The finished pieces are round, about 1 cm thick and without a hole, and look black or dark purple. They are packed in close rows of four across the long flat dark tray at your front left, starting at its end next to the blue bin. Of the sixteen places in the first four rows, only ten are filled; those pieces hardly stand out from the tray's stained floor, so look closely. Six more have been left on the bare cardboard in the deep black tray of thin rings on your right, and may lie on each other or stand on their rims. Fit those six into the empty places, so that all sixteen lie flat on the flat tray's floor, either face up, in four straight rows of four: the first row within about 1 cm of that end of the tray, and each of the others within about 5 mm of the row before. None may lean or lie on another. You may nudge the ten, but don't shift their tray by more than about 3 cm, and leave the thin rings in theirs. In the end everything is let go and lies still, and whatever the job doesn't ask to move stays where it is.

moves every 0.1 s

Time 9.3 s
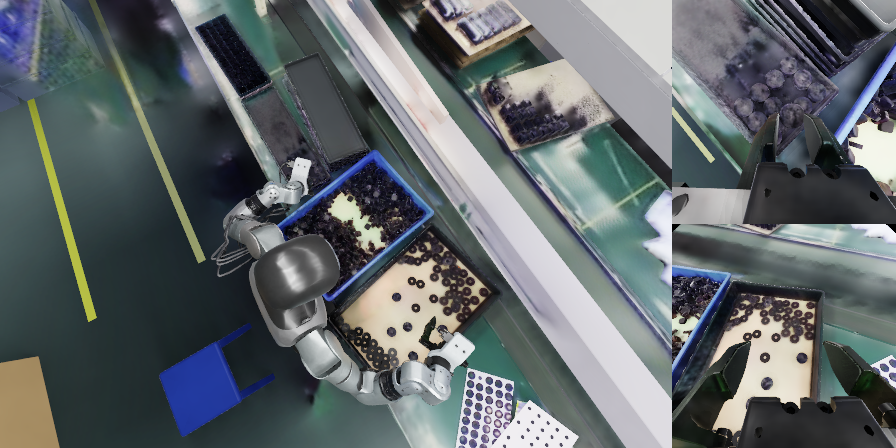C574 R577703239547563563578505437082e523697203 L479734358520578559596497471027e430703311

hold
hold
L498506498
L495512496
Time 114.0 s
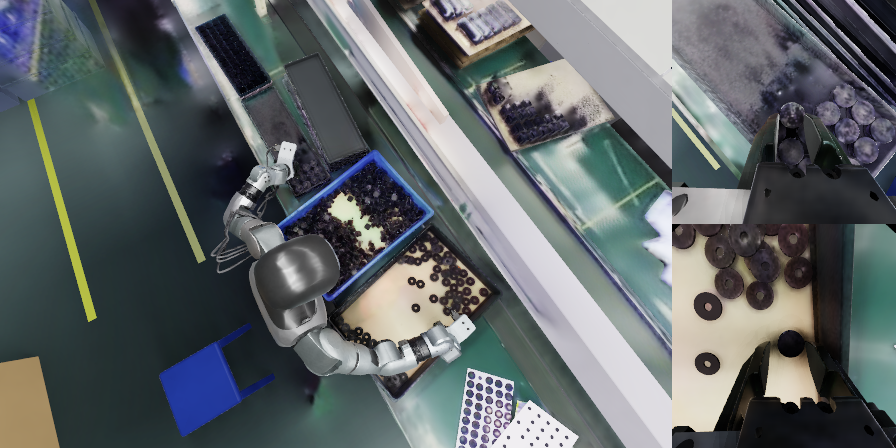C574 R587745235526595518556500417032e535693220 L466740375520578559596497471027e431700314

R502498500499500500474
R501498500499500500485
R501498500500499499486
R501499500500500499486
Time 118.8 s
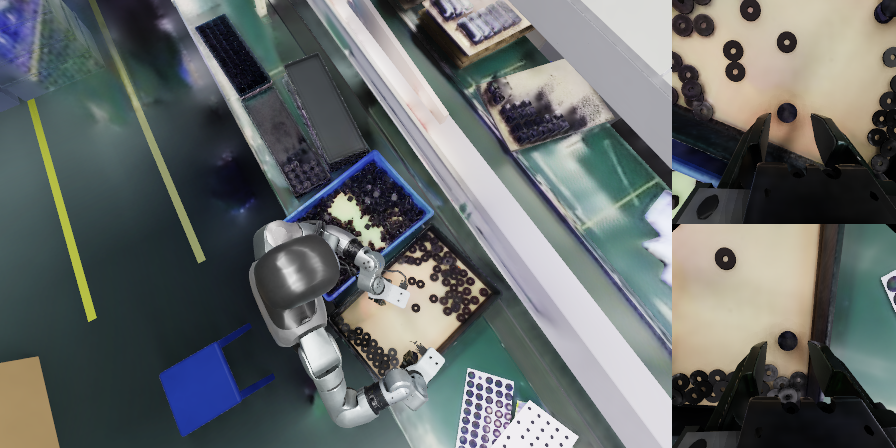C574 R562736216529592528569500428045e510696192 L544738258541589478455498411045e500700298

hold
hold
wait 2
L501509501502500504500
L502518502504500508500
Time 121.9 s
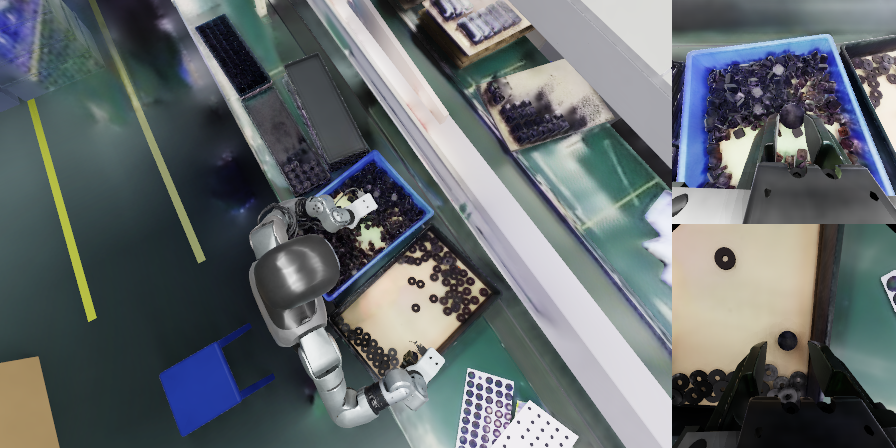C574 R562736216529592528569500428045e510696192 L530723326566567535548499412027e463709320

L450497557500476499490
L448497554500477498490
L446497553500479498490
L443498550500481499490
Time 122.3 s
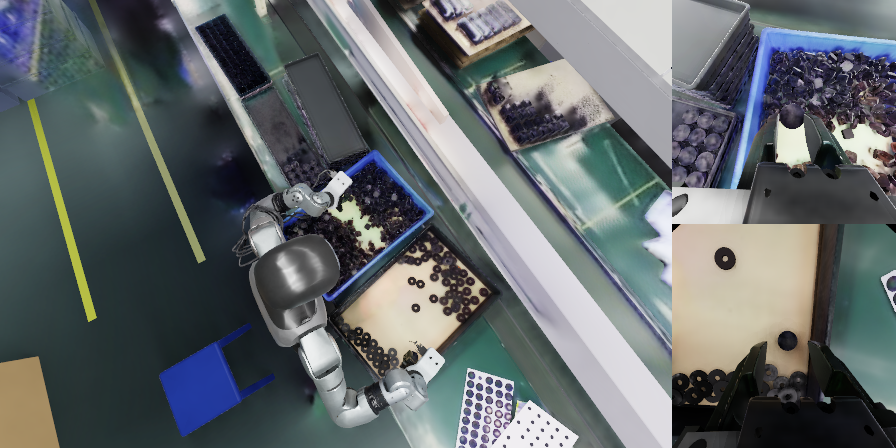C574 R562736216529592528569500428045e510696192 L511724345554568549570497428027e447707319

L441497551502481499490
L439500550502482500490
L437501551502482501490e466483489
L437503552500481502490e474483493
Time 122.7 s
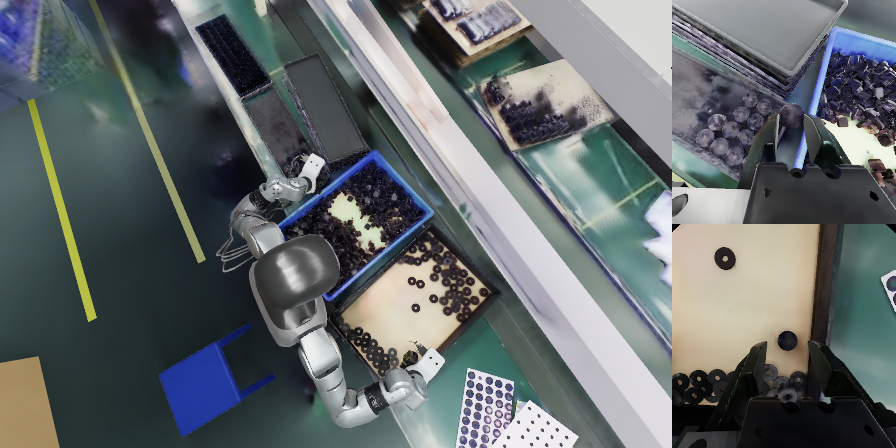C574 R562736216529592528569500428045e510696192 L490726361542569559583497445027e435703316

L439503553500481502490
L451508557497479502490
L460514559494478505490
L477521538492484506490
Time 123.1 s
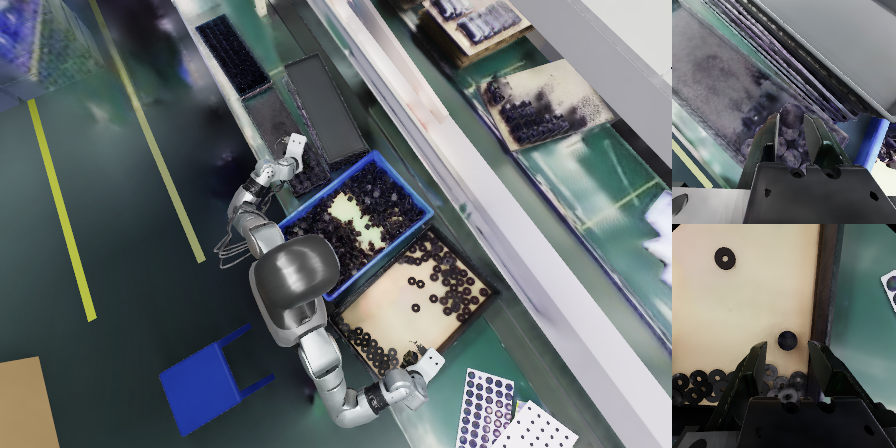C574 R562736216529592528569500428045e510696192 L477729379527572563594495465027e434699319

L482532512489491508490
L489523499493497506490
L492510500497499504490
L493501501
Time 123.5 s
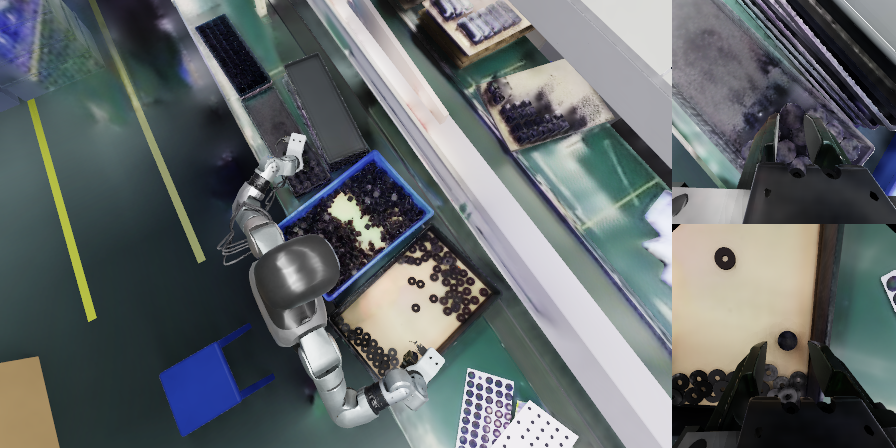C574 R562736216529592528569500428045e510696192 L474736380522579558595496470027e437699321

L494499502
L495498502
L495498502
L495499502
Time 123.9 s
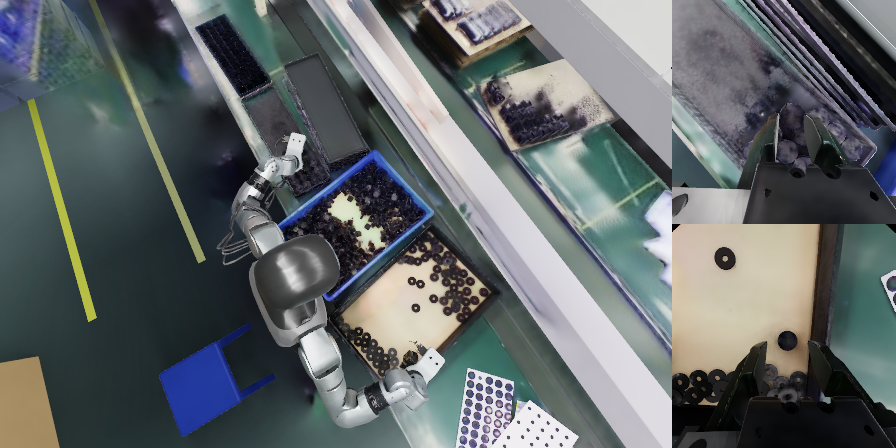C574 R562736216529592528569500428045e510696192 L474736380521579558595497470027e437699321

L497499501
L498499501
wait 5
R500511500497500503500 L500503500
R501523499494500506500 L500507499500499500490
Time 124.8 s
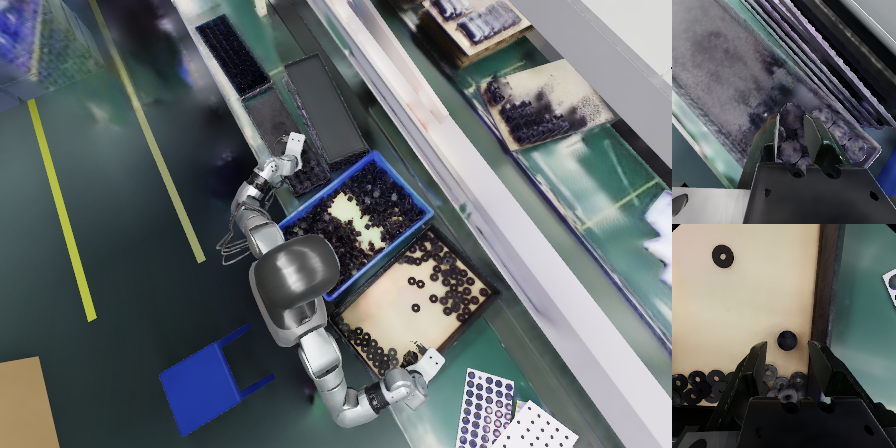C574 R563738216527593526569500427045e510696193 L473736381520579559596498471027e436699321

R501526499494499506500 L500508499
R500523499496499504500 L500509498
R499514501 L501506497
R500507501 L501506496
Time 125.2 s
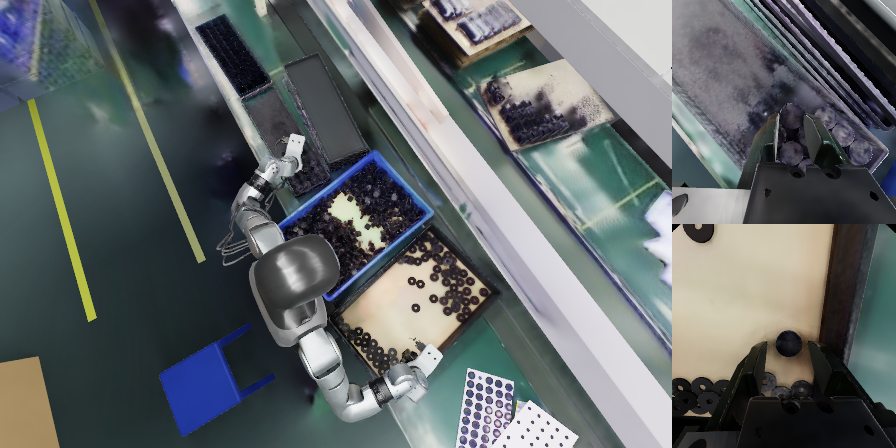C574 R562745216522595523569501428045e512698195 L473738380519579559596498471027e436699321

R501501500499500499467 L501505495
R502499500499500499467 L502504496
R500499502500499500479 L502504496
R500499502500499500486 L502505498
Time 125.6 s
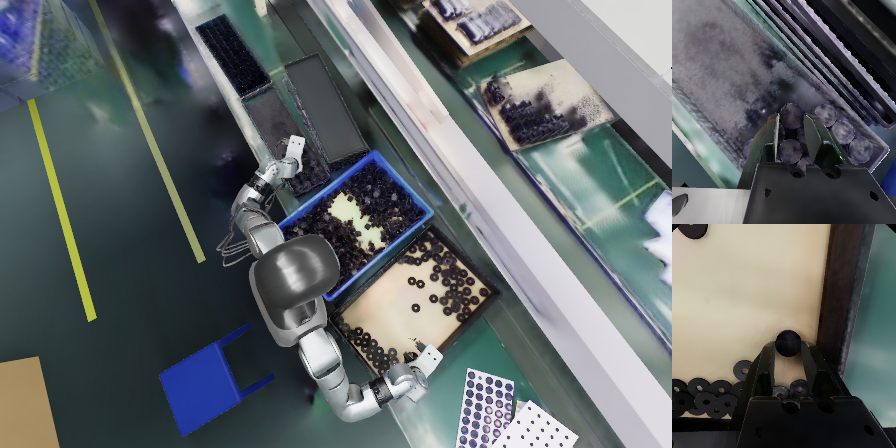C574 R563745215523595521569500427026e512698195 L473739380519579559596498471027e436700320

R501499503501499500486 L501505498
R501500503501499500486 L501505498
R501500503 L501505498
L501504498
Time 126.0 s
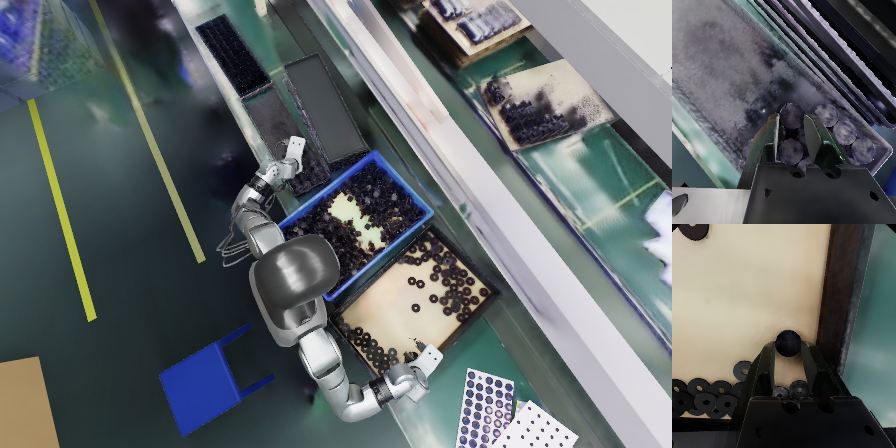C574 R563745215523595522569500428026e512698195 L473739380519578559596498471027e436700320

L501504498
L501503498
L501503498
L501502499
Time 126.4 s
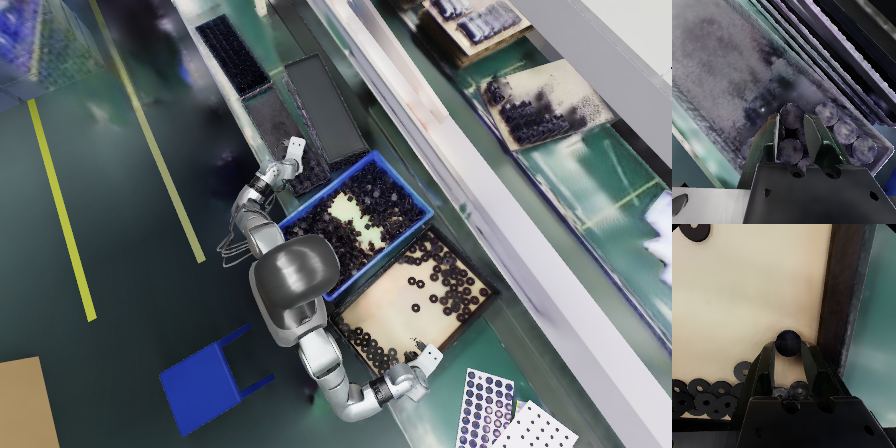C574 R563745215523595522569500428026e512698195 L473740379519579559596498471027e436700320

hold
hold
hold
hold
R499485503501499498490 L500500500500500500514
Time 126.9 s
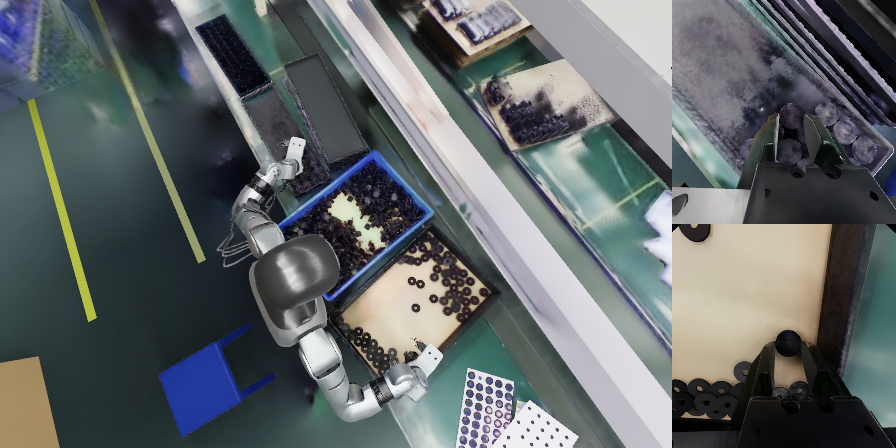C574 R563744215523595522570500428026e512697194 L473740379519579559596498471028e436700320

R498470505503498496490 L500500500500500500511
R490468527504487496490 L500499501500500500507
R482477547504477497490 L500498501
R474489563502468499490 L500494502
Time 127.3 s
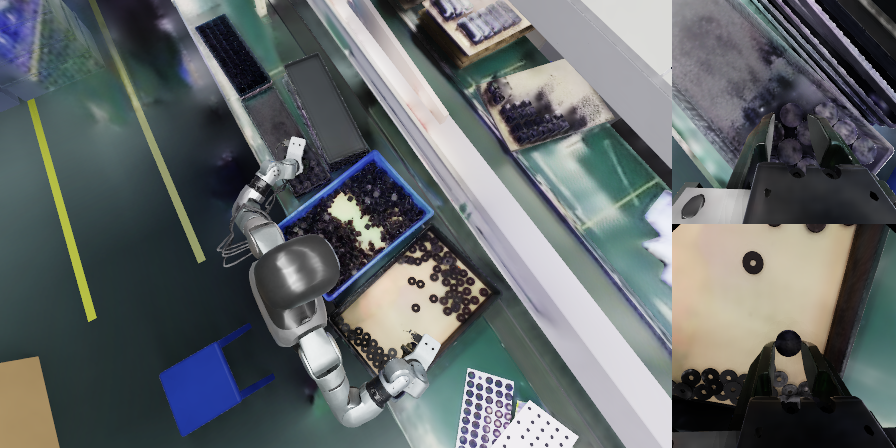C574 R559735226522593530581500442026e514695194 L473740379519579558596498472037e436700319

R470496567501465500490 L501489504
R468501568500465501490 L505479492504505498500
R466503567499465501490 L508472479508509497500
R469510559498468501490 L524468462510516495500
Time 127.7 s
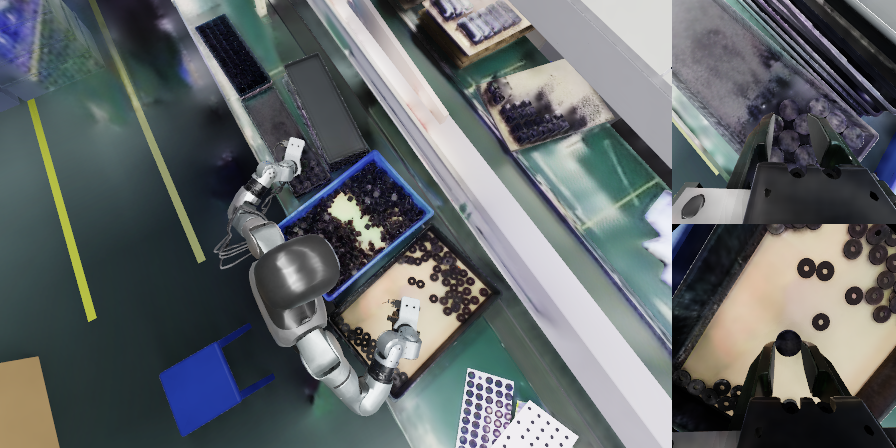C574 R549733251509592539598499481026e522696200 L474734375523576561594499466037e434700318

R470518551496471502490 L540465455511520494500
R480526530493482502490 L554471452508521495500
R490530512492492501490 L559479450505521497500
R497524500494498500490 L563489450502520498510
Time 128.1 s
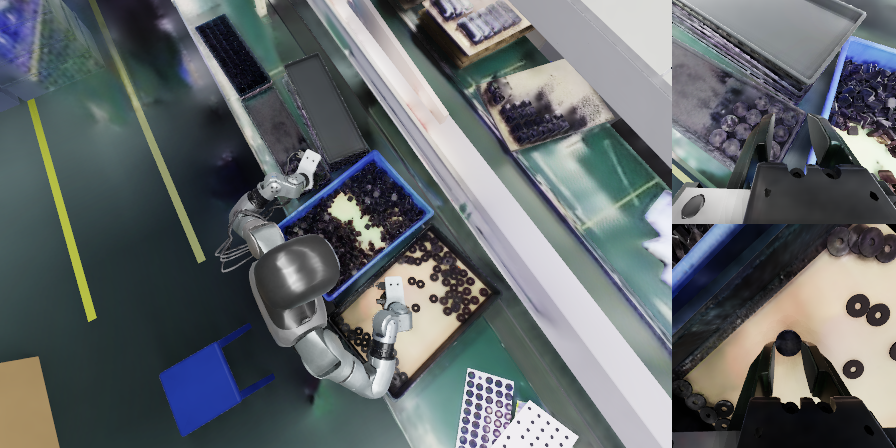C574 R542741261498594533600502501026e526697208 L492724360542567561584497445038e436703316

R500514500 L562495450501520500510
R502505501499500498520 L561497450500520500506
R501502501500500499520 L559500448500521502500
R501498501500500499514 L556502444499523502500
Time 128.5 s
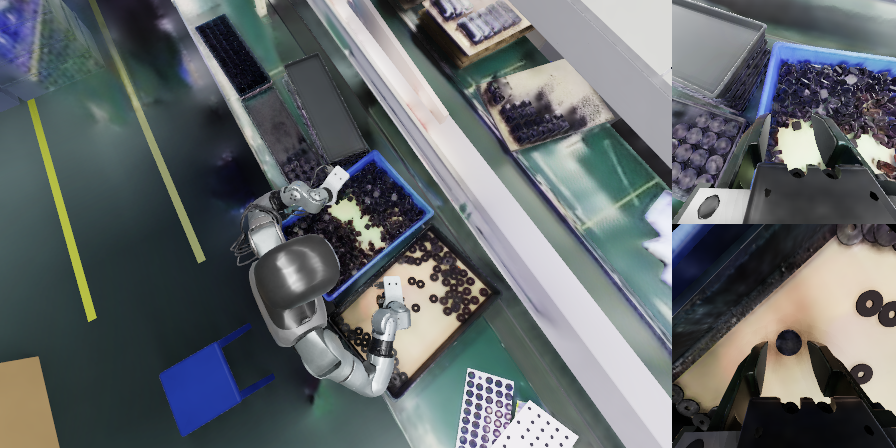C574 R542744260498595532600501502044e526698209 L515721344557564551568497427046e449706321

R502496501 L554504441499524502500
R502479501502500499500 L550506439499525503500
R501463502504500499500 L547506438500526503500
R508446495506502499500 L543506436501527503500
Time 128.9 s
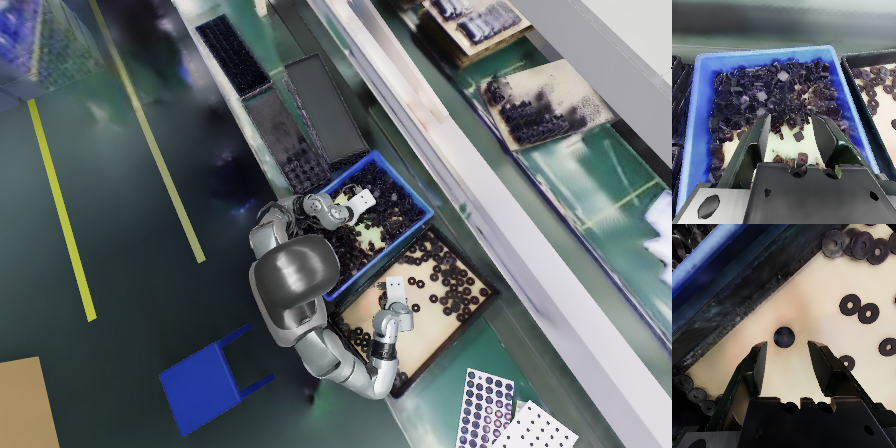C574 R543736260500594533600500502045e528695207 L534720323570564531544496410046e466708321

R512439488508504500500 L541507435501528503500
R529455471508508500500 L536507432501529504500e541496491
R541475459508511500500 L531507429501530504500e540494487
R549490452506512499500 L520509426501530506500
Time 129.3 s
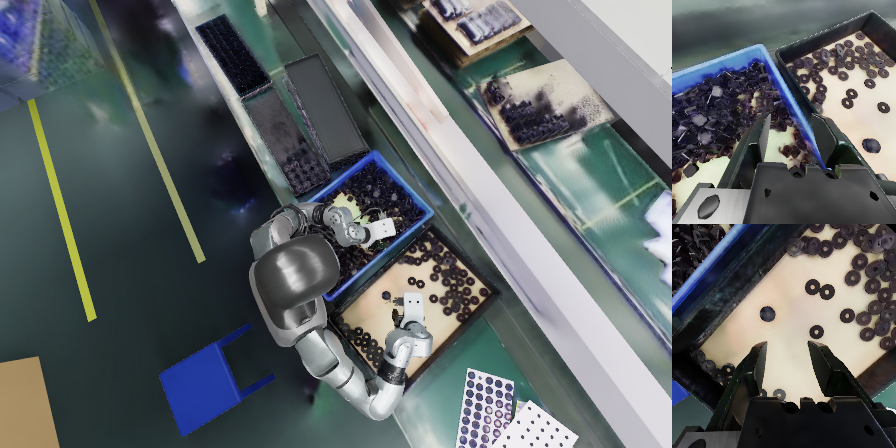C574 R553724248502592538600502491045e527687199 L546721300575566507511497401046e480707317

R552493452506511498500 L512509424501529507500
R542499463502509498500 L501512423502529509500
R530506473498507499500e503488498 L493515424503528511500
R515506486497503499500e504489499 L488525430505528516500
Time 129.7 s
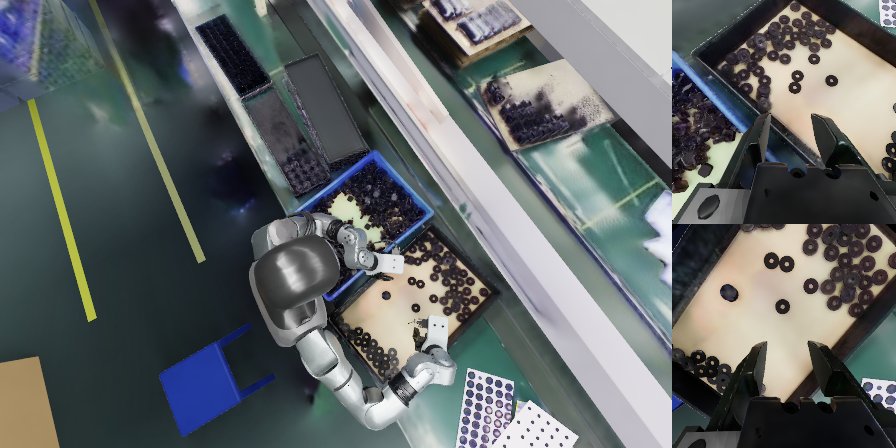C574 R566725236507592538598500481045e525685196 L547726274566574485479498402046e491705309

R506504494 L488532437506527520500
L490535457507522520500
R502499500 L493533473508516517500
R502498500 L497521489506509509500e510492486
